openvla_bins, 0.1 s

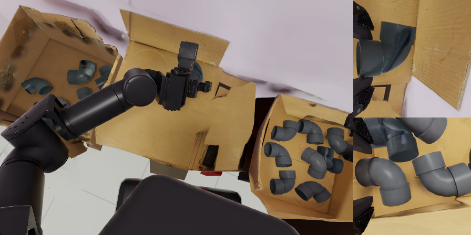R 639 102 879, 1 24 97, 44 -87 21, 71. L 62 -128 828, 28 -24 93, 94 25 -22, 59. Camera 864, 0 -24 -97

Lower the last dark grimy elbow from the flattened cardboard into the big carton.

128 128 128 128 128 128 220 117 125 127 129 128 129 56
